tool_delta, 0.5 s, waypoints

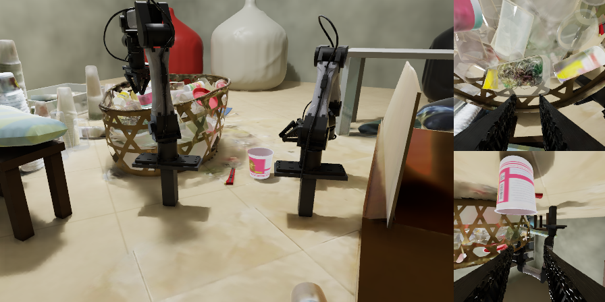R 219 378 1163, -93 37 -6, 6 -1 -100, 49. L -329 219 1218, -2 100 4, 75 5 -66, 37. Camera 548, 0 35 94, 100 -1 0

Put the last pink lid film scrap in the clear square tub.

R500500500500500500499 L502497500500501500501
